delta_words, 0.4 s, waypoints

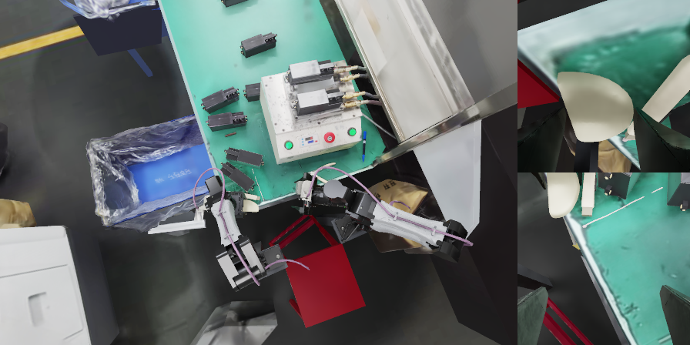R 130 978 79, -86 49 13, 14 -2 99, 87. L -68 1103 43, 15 99 0, 1 0 100, 53. Camera 1117, 0 99 16, 100 0 0

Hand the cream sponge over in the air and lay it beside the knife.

R right 0 tipaway 0 open 1 L left 10 up 64 away 7 tipaway 4 tipleft 5 open 22
